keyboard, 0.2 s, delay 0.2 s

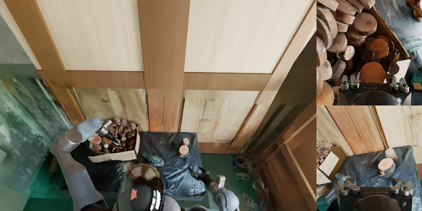R 228 1084 436, -38 51 77, 90 38 20, 87. L -305 1170 652, 49 87 -7, 61 -39 -69, 63. Camera 1296, -1 74 68, 100 1 0

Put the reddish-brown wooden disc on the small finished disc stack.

R> a29 r13 w19 k2 e1 j9 x1 L> d22 r45 s1 i6 e1 l7 x17
